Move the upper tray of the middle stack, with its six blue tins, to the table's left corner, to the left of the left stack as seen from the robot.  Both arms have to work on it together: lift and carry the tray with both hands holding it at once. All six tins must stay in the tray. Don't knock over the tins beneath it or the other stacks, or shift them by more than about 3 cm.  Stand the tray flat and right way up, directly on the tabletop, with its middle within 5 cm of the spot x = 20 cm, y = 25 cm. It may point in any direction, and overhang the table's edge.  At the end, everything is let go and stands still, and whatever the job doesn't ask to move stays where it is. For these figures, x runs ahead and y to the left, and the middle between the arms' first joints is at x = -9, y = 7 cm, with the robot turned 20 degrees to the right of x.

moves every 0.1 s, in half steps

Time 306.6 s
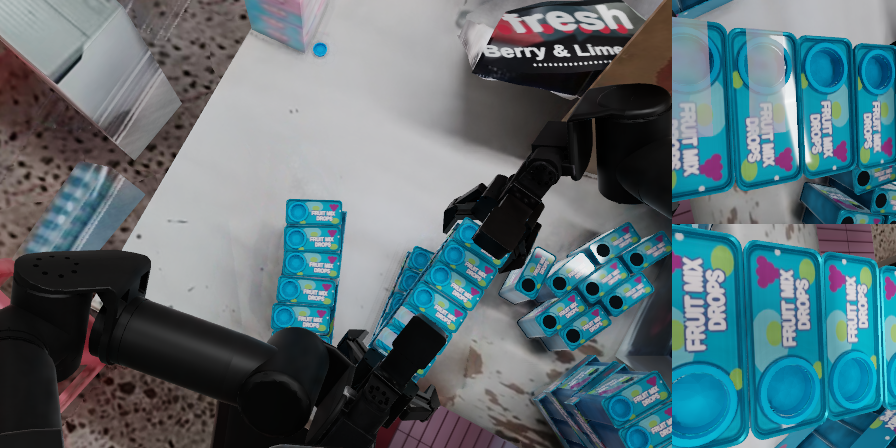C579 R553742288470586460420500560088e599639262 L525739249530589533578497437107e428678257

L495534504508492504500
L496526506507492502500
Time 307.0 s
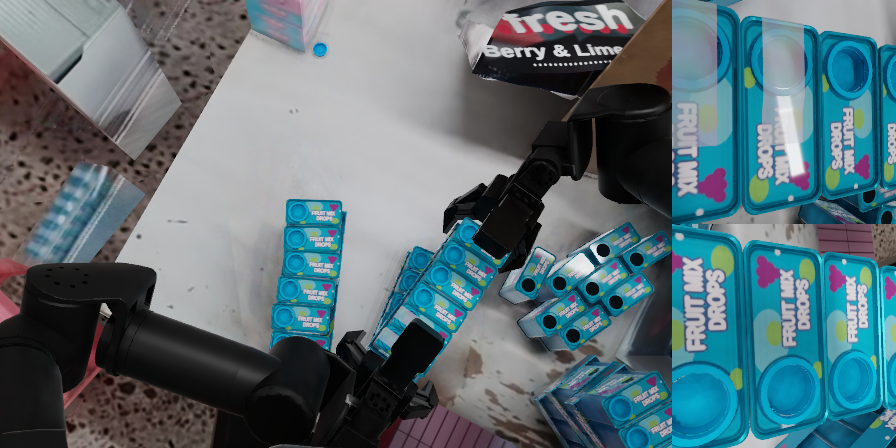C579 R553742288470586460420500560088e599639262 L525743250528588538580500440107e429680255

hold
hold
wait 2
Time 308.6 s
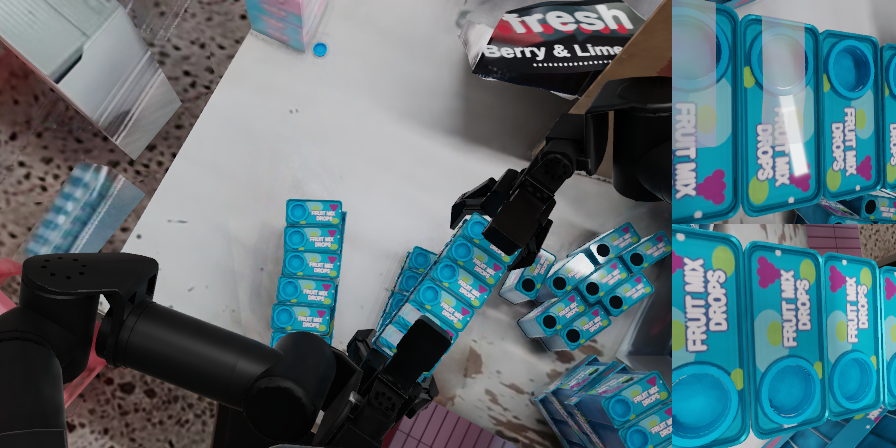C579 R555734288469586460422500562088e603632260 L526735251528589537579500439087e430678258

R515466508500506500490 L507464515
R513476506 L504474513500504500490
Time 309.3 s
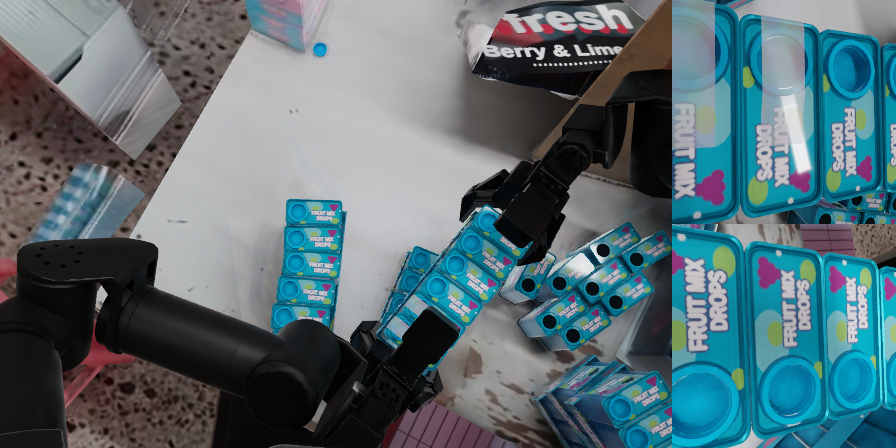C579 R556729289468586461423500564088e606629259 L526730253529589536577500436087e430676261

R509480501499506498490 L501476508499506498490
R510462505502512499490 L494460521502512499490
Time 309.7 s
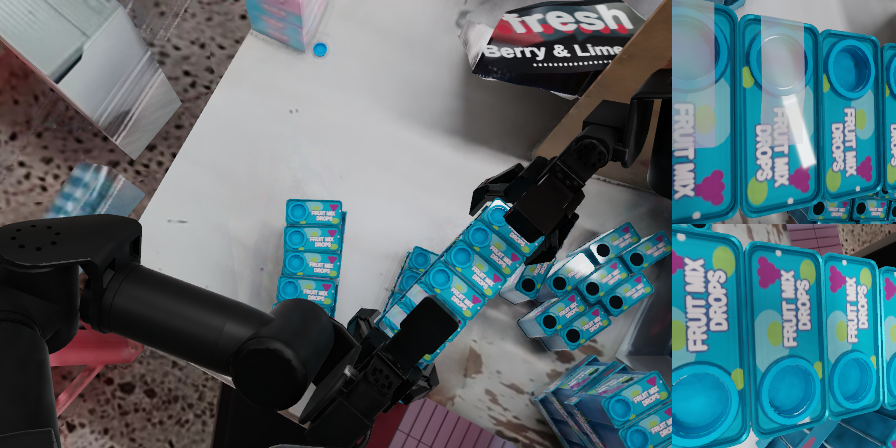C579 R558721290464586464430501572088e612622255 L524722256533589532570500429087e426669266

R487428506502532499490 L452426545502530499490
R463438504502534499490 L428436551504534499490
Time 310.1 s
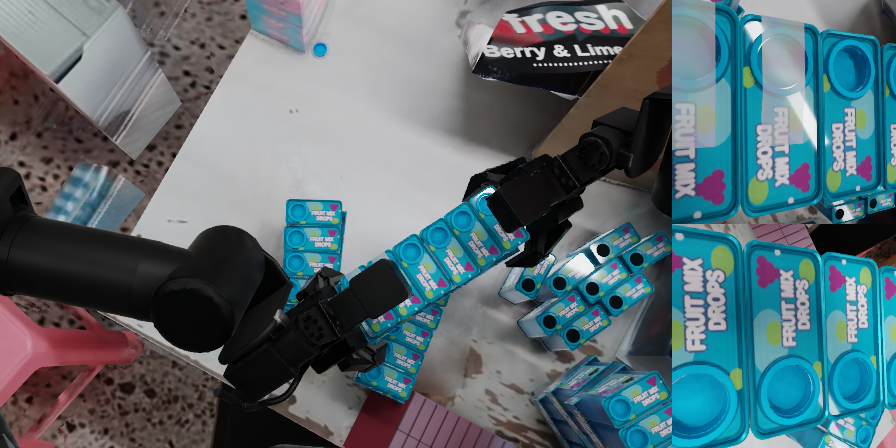C579 R551711289458587473448501585088e617614250 L511712264539589524553499415087e410652269

R434484492503528501490 L409480536502528499490
R434494490502524499490 L415490528502522499490
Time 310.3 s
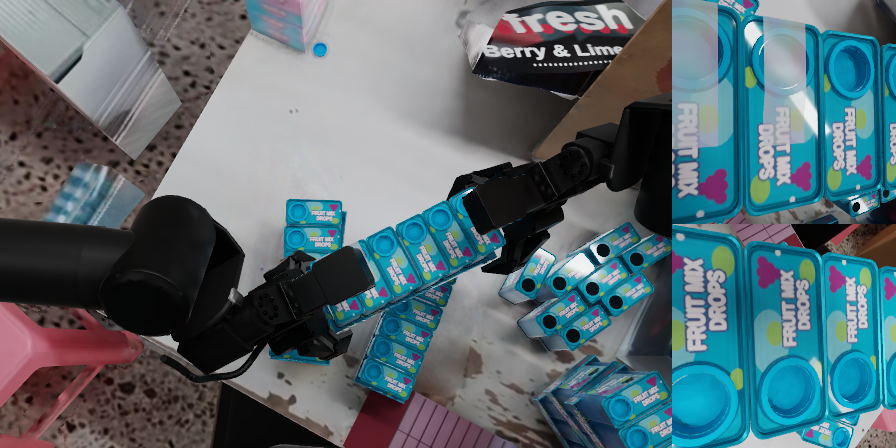C579 R543710288454586479460501591088e617612249 L500710268543588519541500409087e398643263

R436496492502520499490 L420494524503520501490
R438498491502518499490 L425498521501518502490
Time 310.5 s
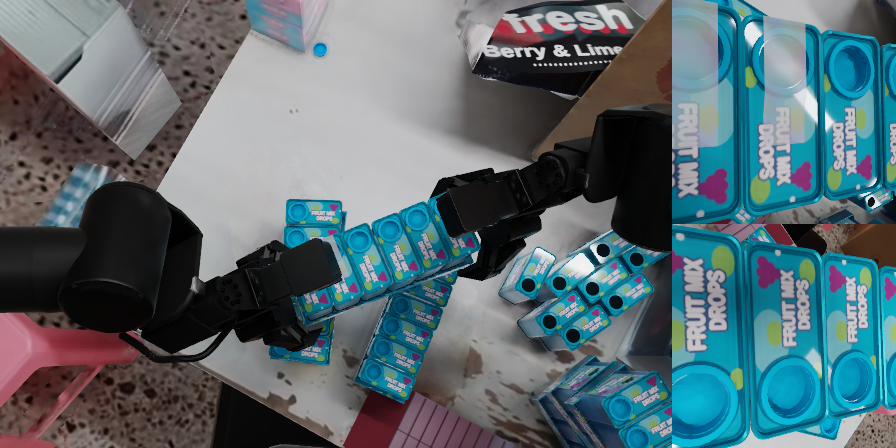C579 R536710287453586483467501594088e615611251 L492710270544588516534500406087e391639257

R439500488500518500490 L427498520500516500490
R437500487500516500490 L427498516500516500490
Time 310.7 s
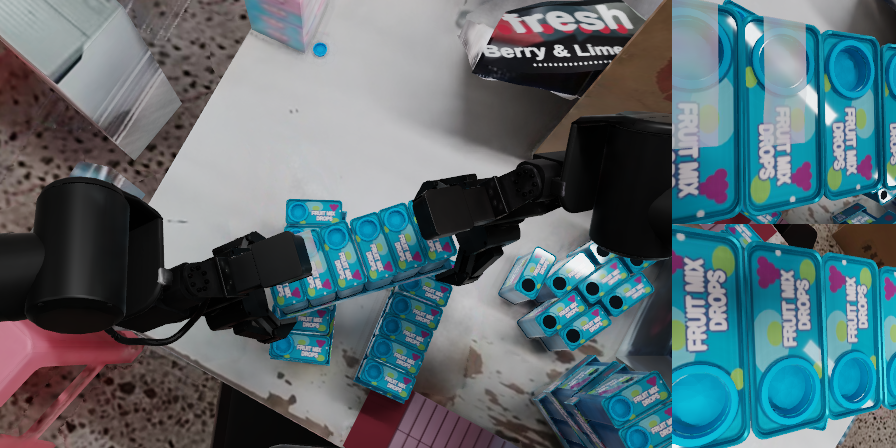C579 R530709286451586486473501596088e613610253 L485710272545588513528500404087e386635250

R436500485502516499490 L426498512501514502490
R434500484501514497490 L425498510501514502490
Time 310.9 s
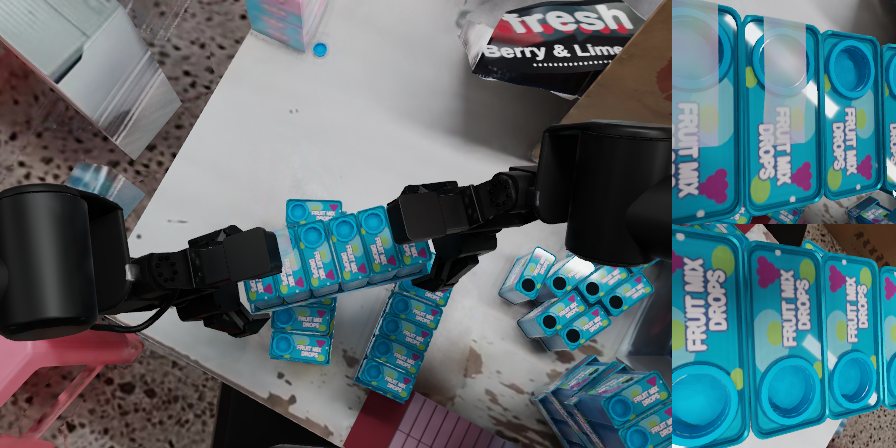C579 R523709284451586489479500598088e610610255 L477710274546588510522500402087e381631243

R431500483499514498490 L423498509500514500490
R424498479500516500490 L418498506500516500490
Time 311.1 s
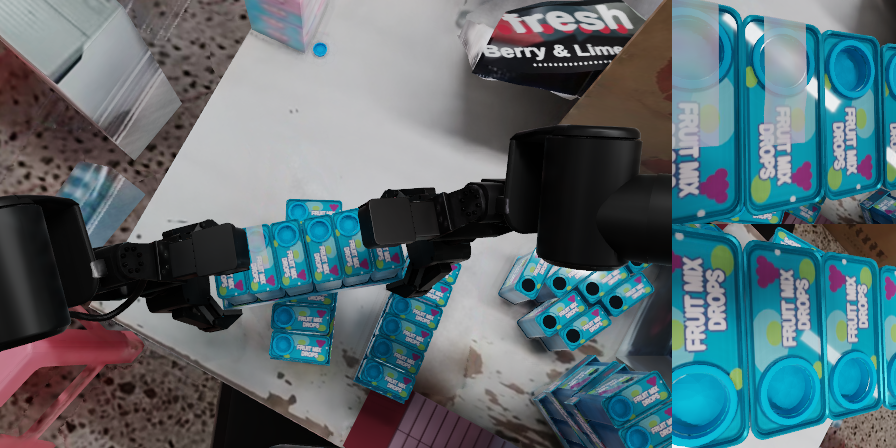C579 R516709282450586492485500599088e606611259 L469709275546588508516500401087e378628234

R419498472500518500490 L413498504500516500490
R407498467500520500490 L402500503500518500490
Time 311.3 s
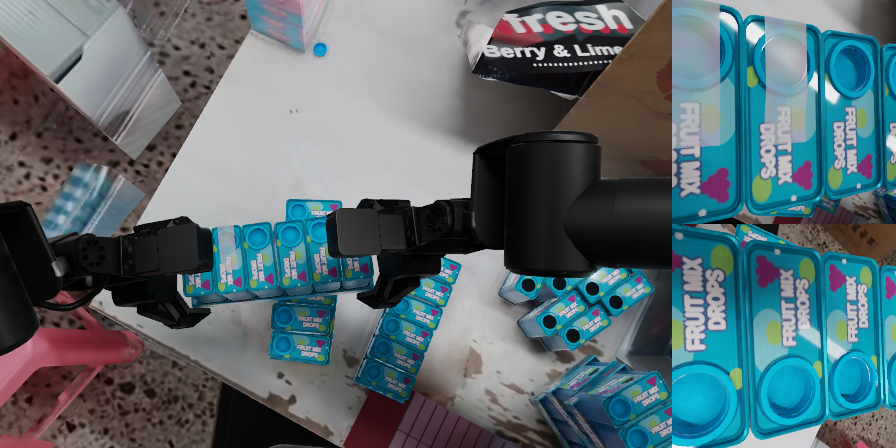C579 R507709279450586496492500600088e601612262 L460709275547588504508501400087e376625225

R398498464500522500490 L394498503500520500490
R394500459500522500490 L392502500498522501490
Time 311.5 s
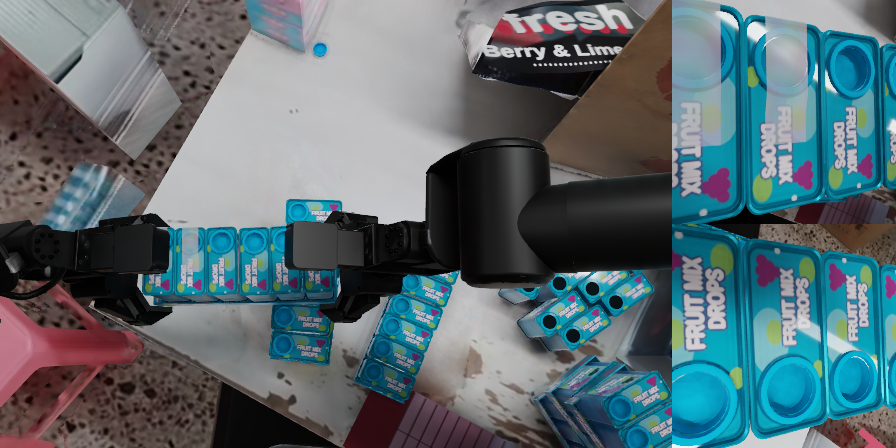C579 R497708276450587500501500600088e594614266 L449708276547588500499501400087e374621218

R393504457500522500490e410532540 L392506498499522503490
R394514453500522500490 L395516495499522503490e501470477
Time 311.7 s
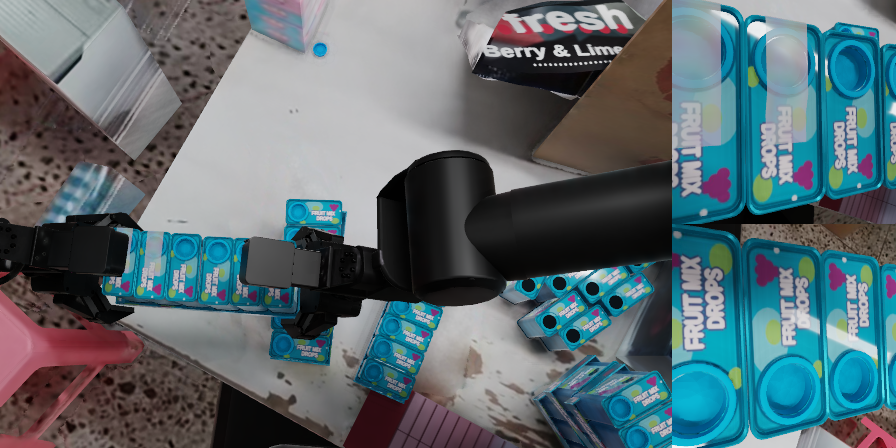C579 R486709271451587505510500599088e585618270 L439709276547588496491501400087e374619214

R395520450500522500490 L398524491498522501490e500478494
R402536446498524501490 L408540488498524501490
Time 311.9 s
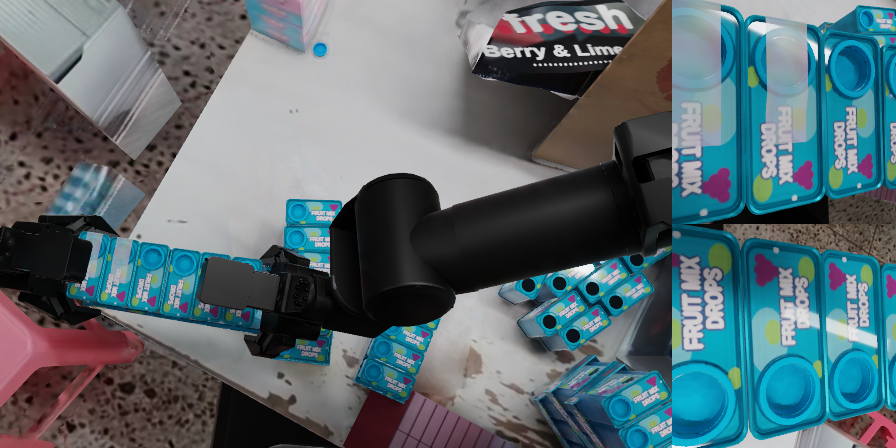C579 R479711268451587508517500599088e577622272 L432711275546588493484501401087e374617213

R407550442501526502490e417604502 L418554487498524501490
R422566437498526501490e430624485 L434570486498526501490
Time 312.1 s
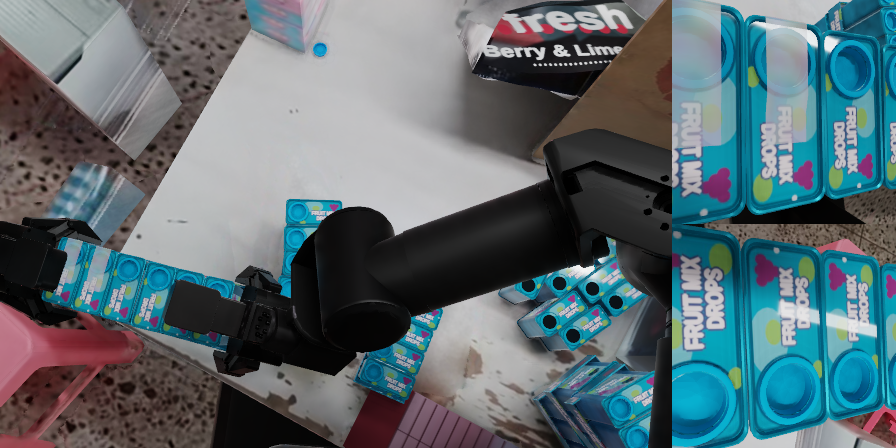C579 R468717261453587515529499596088e567634272 L422717274546588489472502404087e374619216

R431574437496528501490 L444576485496526501490
R445580440496528501490 L463582489497526503490
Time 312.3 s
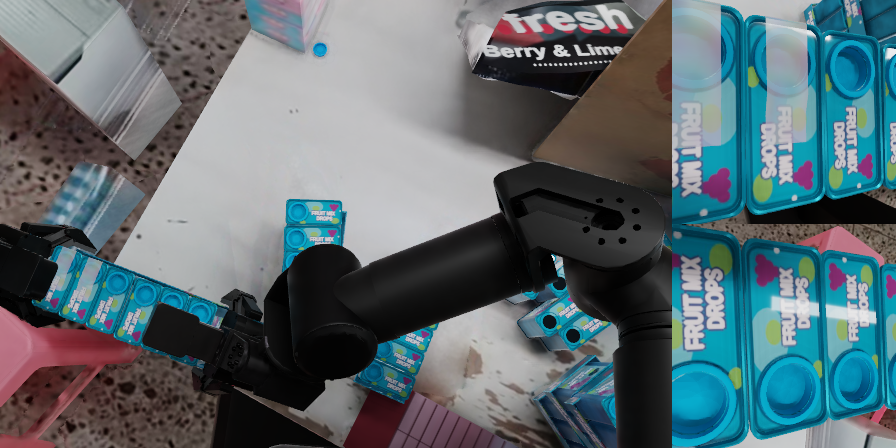C579 R462725256454587520538499592088e562649268 L417725273544588484463502407087e375623221

R455584445499528503490 L474588492499528503490
R467594444496532501490 L492598494496530501490
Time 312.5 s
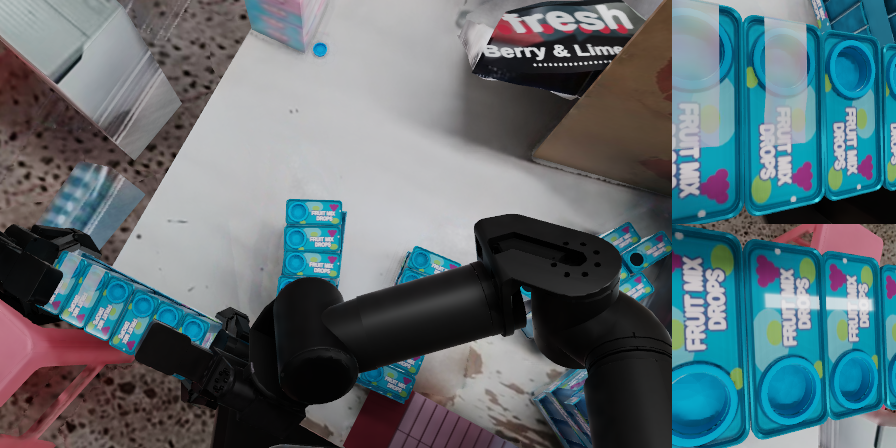C579 R458734252456586525547498588088e560666258 L416734274542589480453502412087e376629228

R474602441494534502490 L505606496496532501490
R489606447494536502490 L522608503496534501490
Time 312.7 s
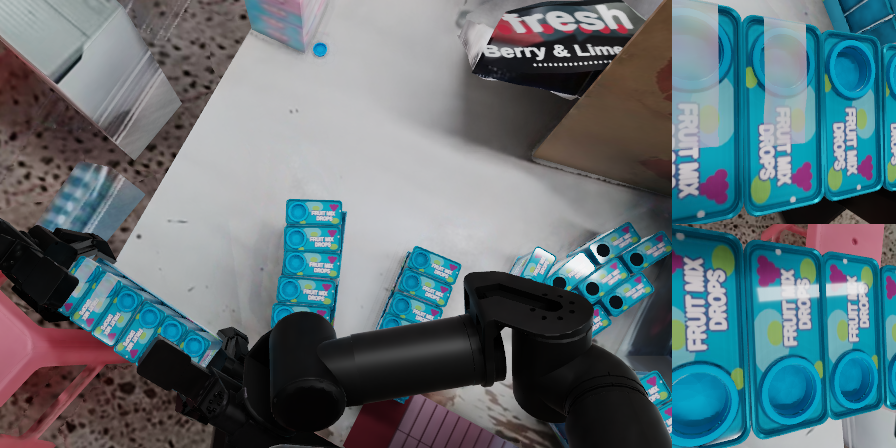C579 R456745247459586530558499582088e558679246 L417745274538589474443501418087e380637236

R497602453496538501490 L537606509496536501490
R506586466498534501490 L545586515500532500490
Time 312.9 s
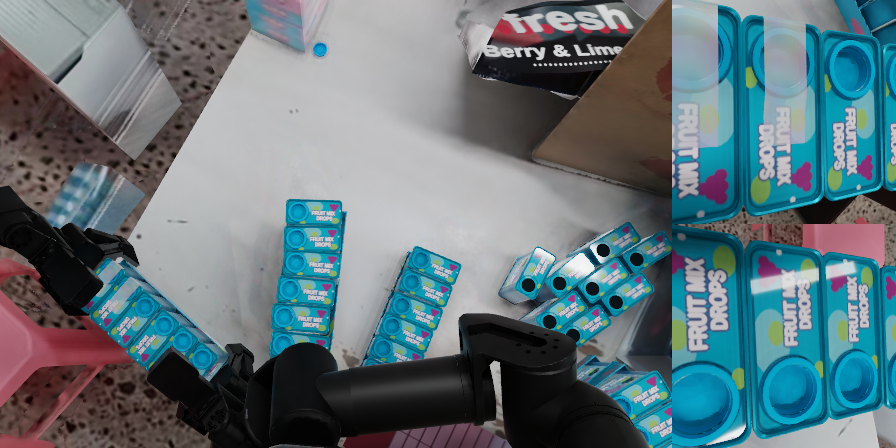C579 R457755244463586535568499573088e557685237 L421755275534589469433500426087e386645244

R510568472496528501490 L544570513498528501490e558574548
R511550484498522501490 L541550516499522498490e552560536
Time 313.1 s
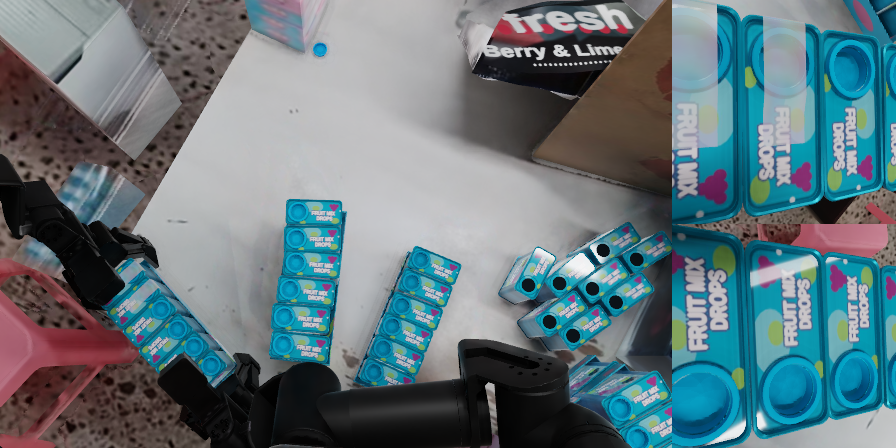C579 R457760242466586537573500568088e557688232 L424760277531589466427500431087e390651248

R512538485497520499490 L540540514499518498490
R505526490498512501490e497516459 L523528507500512500490
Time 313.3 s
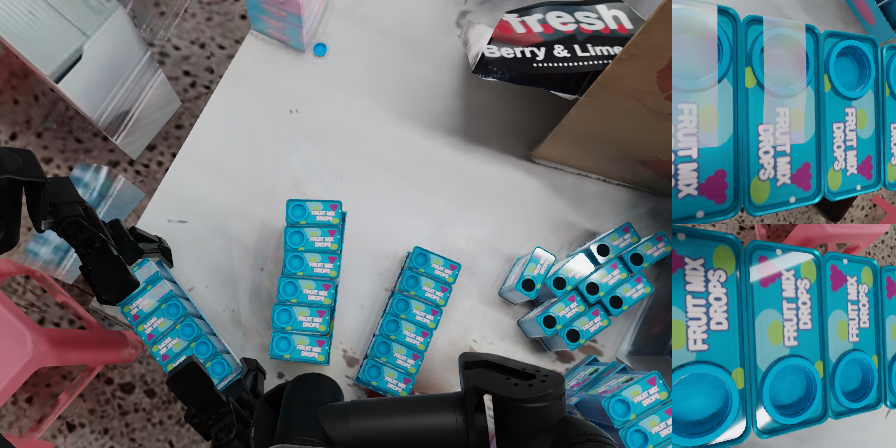C579 R459765241469587539578500562088e557690227 L429765278529589464422500437087e396656252

R500520494e497512465 L510522505
R496516495 L503516501
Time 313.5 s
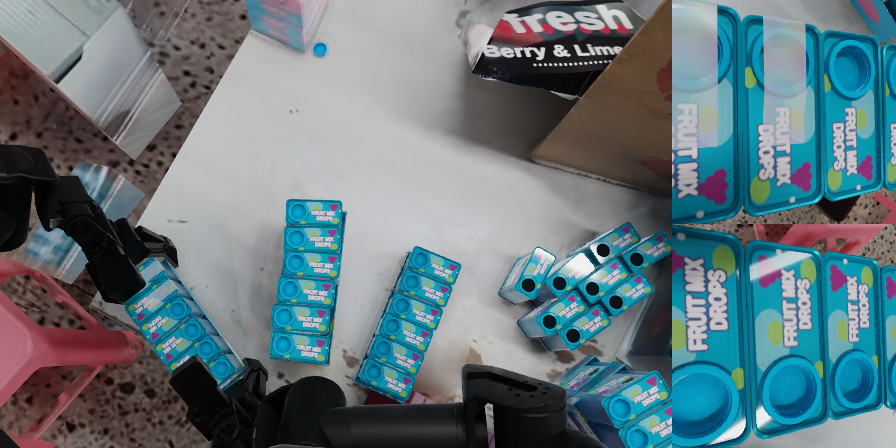C579 R459767241469586540579500561088e557691224 L430767278528589463421500438087e398658253

R496514495 L500514500
R496506495 L500508500
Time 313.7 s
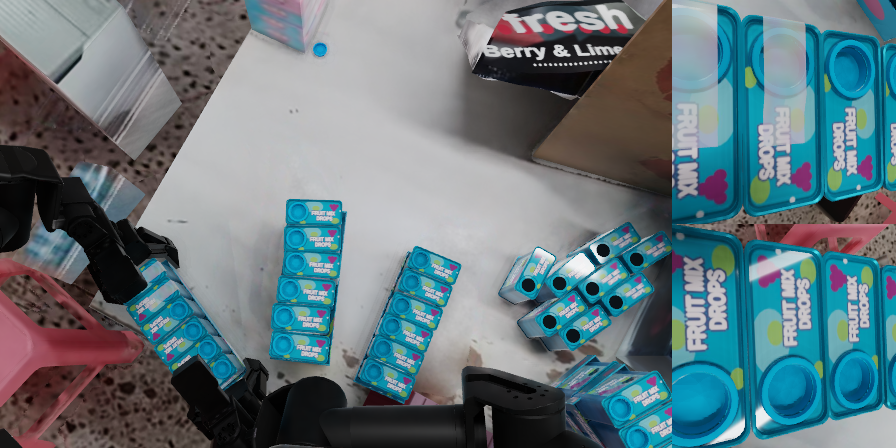C579 R459768241469587540579500561088e556691224 L430768278528589463421500438087e399659254

R496500495
R496500495
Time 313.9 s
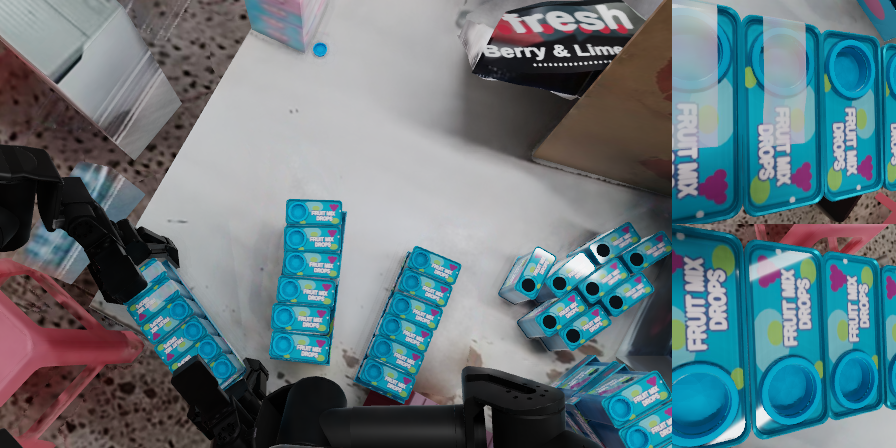C579 R459768241469587540579500561088e556691224 L430768278528589463421500438087e399659254

R496500495
R496500495
R496500495
R496500495
R496498495
R496498495
R496500495
R496500495
R496498495
R496498495
R496500495500500500520 L500500500500500500520
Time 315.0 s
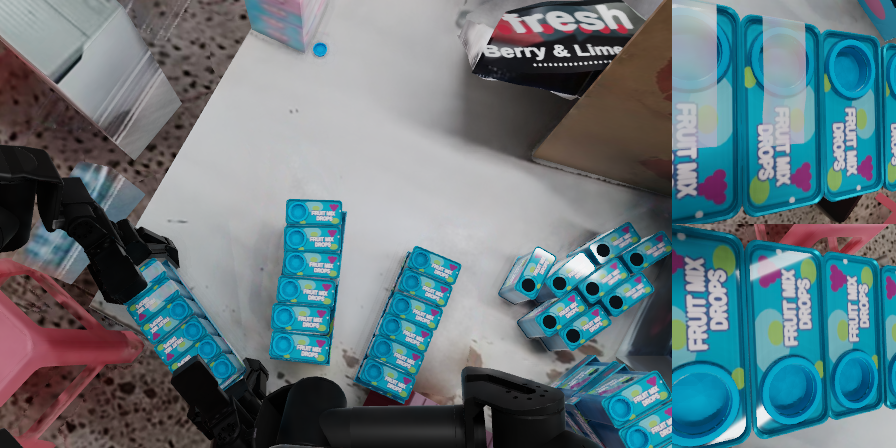C579 R459768241469587540579500561089e556691224 L430769278529589464421500438088e399659254

R496500495500500500520 L500500500500500500520
R498498494500500500517 L498500501500500500516
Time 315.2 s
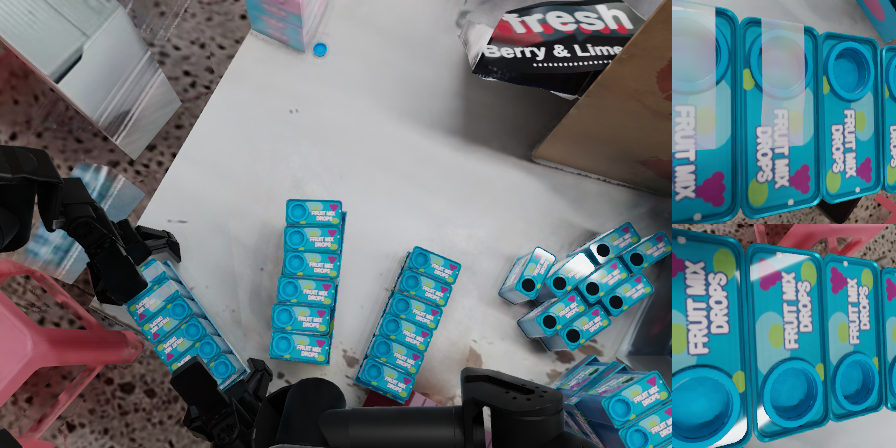C579 R459768241469587540579500561104e556691224 L430769278529589464421500438104e399659254

R499498496500500500506 L497498499500500500505
hold
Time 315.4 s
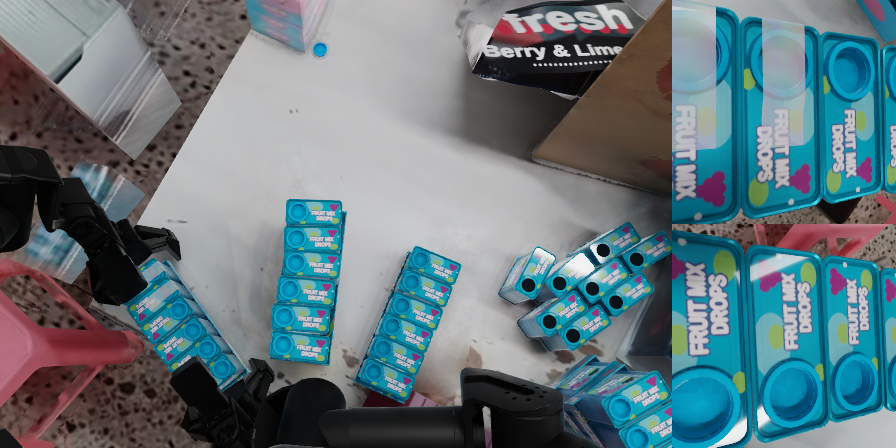C579 R459768241469587540579500561107e556691224 L430769278529589464421500438107e399659254

hold
hold
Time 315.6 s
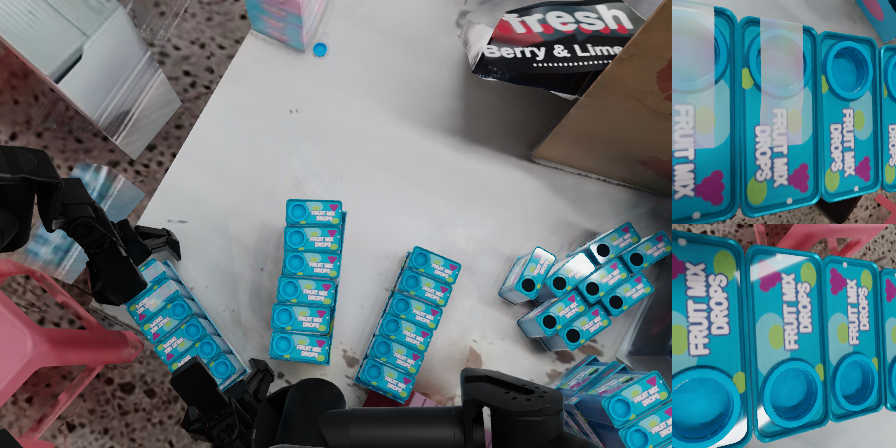C579 R459768241469587540579500561107e556691224 L430768278529589464421500438107e399659253

R500490494497500499500 L497490503
R499482492494500500500 L496480506
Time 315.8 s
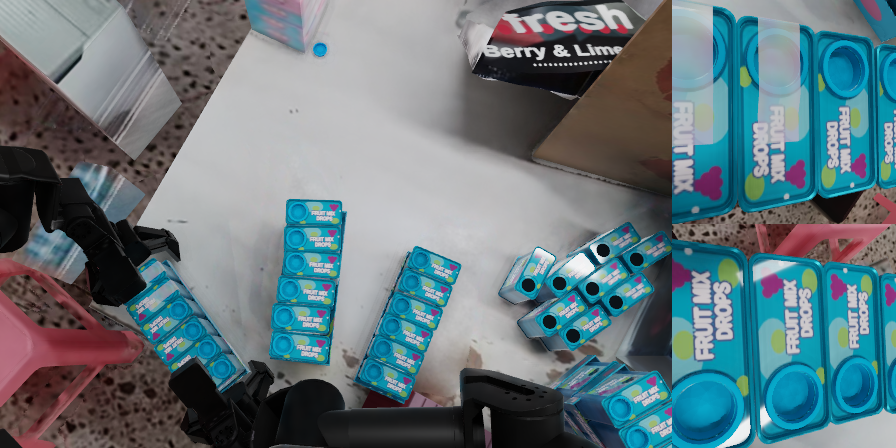C579 R459767240469587538579501561107e556691224 L430767278529588463421500438107e398658253

R497462497489500499500 L491458511
R498446507487500498500 L489440516
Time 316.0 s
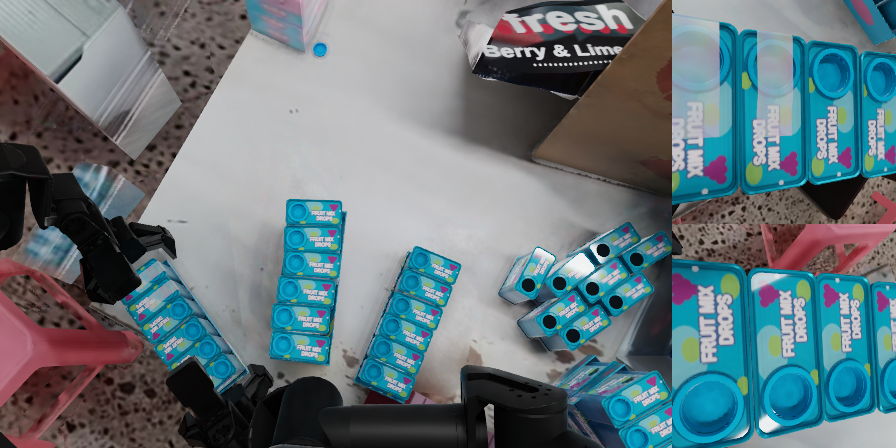C579 R459763238470589534579504561107e557691225 L429763279529588463421500438107e395655252

R487424523494500502500 L488424521
R485414530501500504500 L487414523
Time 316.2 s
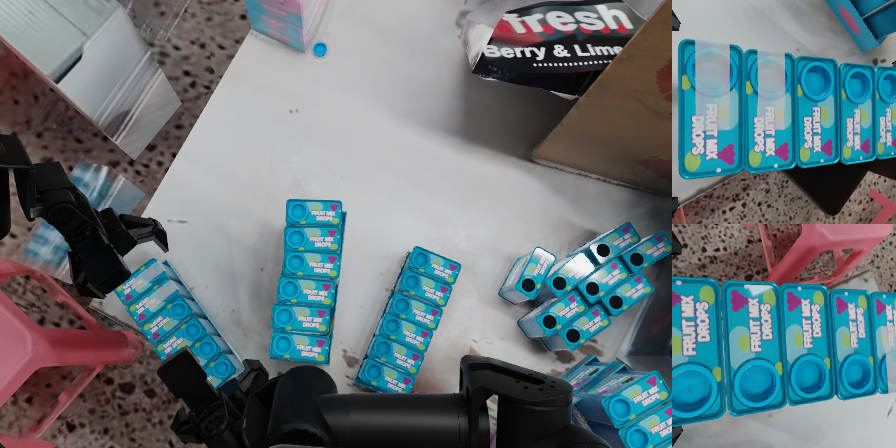C579 R458755241470590532579505561107e557690227 L427755280529588463421500438107e392651251

R485420526504500505500 L489420523
R489428523506500506500 L490430522
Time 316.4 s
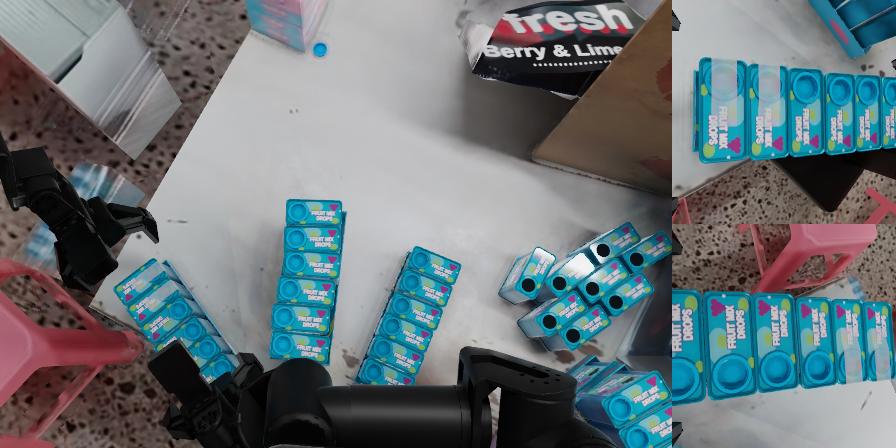C579 R456748243468589534579505561107e557689229 L426747282529588463422500438107e389647249

R492450515506500504500e502500499 L492450515
R497468511e501502496 L494466513
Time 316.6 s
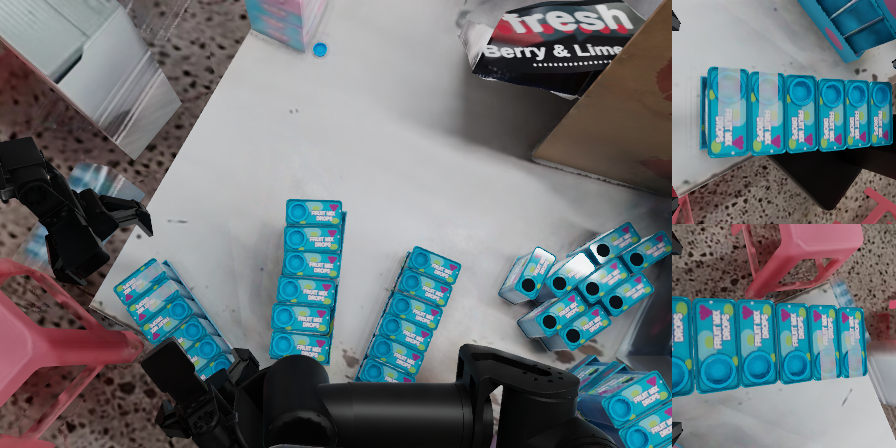C579 R456743244467588535579505561107e557689229 L425743284529588463422500438107e387645248

R500486506 L497482505
R501496502 L499492504
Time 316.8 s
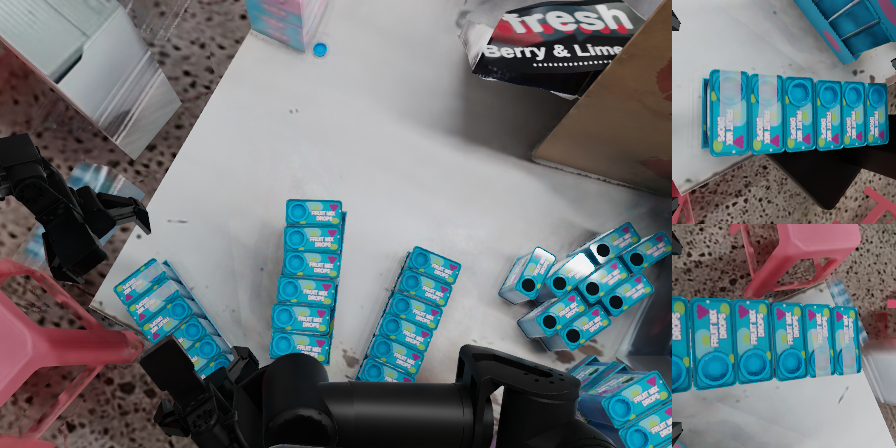C579 R456742245467588535579505561107e557689229 L425741284529588464421500438107e387644248

hold
hold
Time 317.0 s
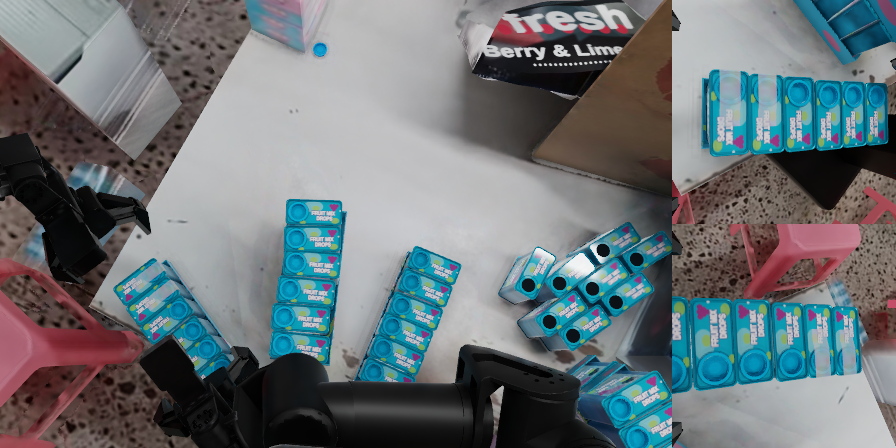C579 R456742245467588535579505561107e557689229 L425741284529588464421500438107e387644248

hold
hold
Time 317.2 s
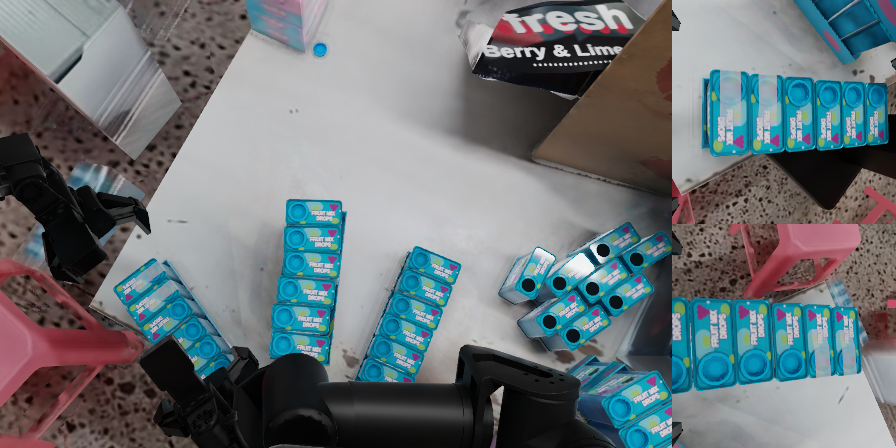C579 R456742245467588535579505561107e557689229 L425741284529589464421500438107e387644248

hold
hold
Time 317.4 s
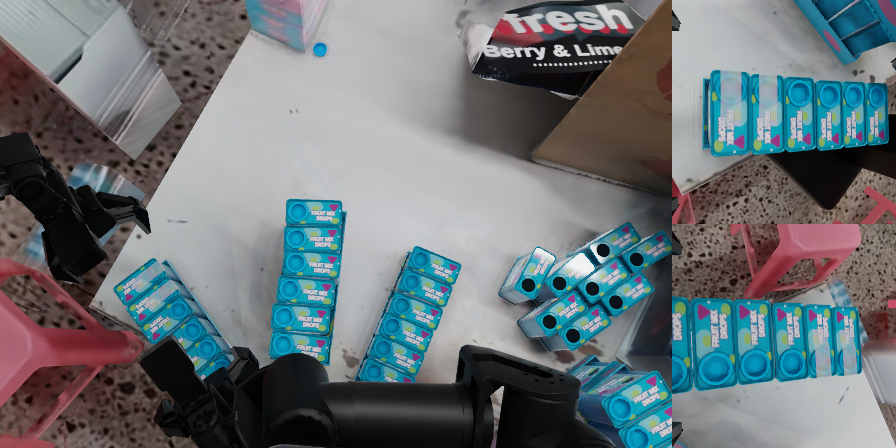C579 R456742244467588535579505561107e557689229 L425741284529589464421500438107e387644248

hold
hold
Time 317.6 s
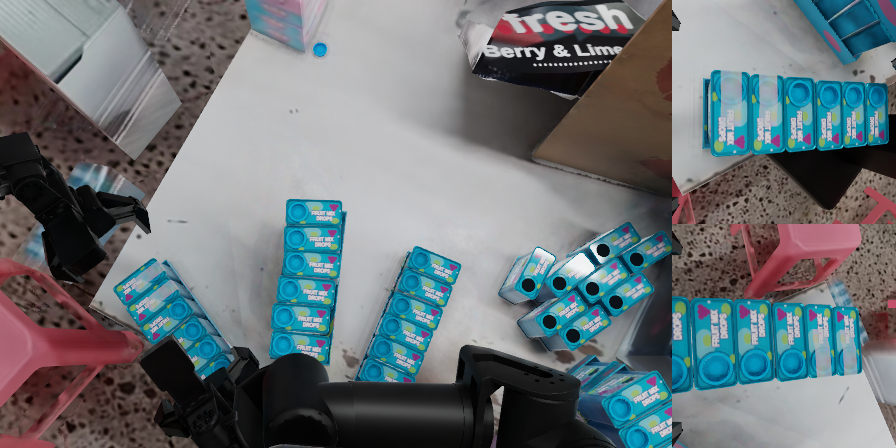C579 R456742244467588535579505561107e557689229 L425741284529589464421500438107e387644248

hold
hold
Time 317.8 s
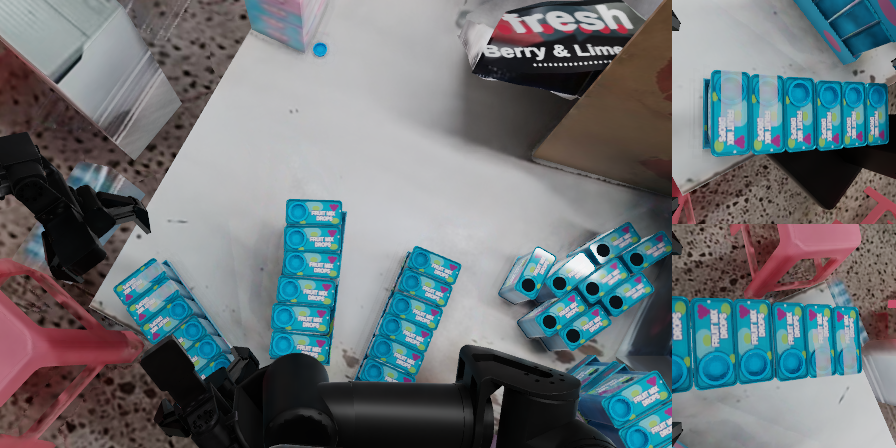C579 R456742245467588535579505561107e557689229 L425741284529589464421500438107e387644248

hold
hold
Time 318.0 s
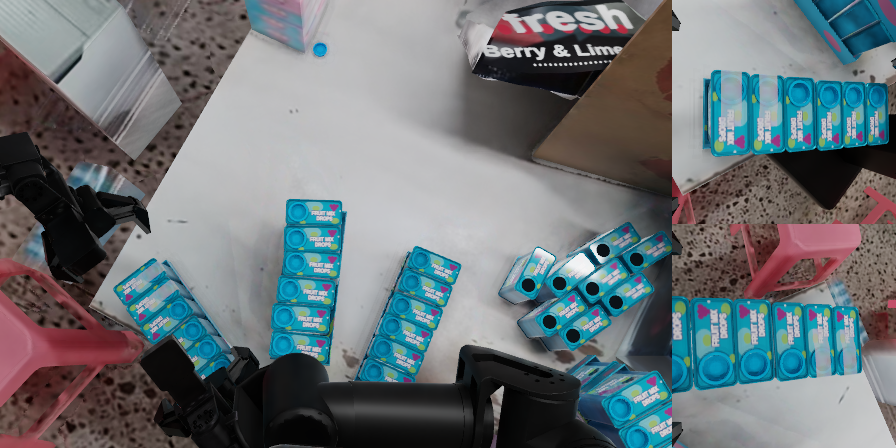C579 R456742245467588535579505561107e557689229 L425741284529589464421500438107e387644248

done
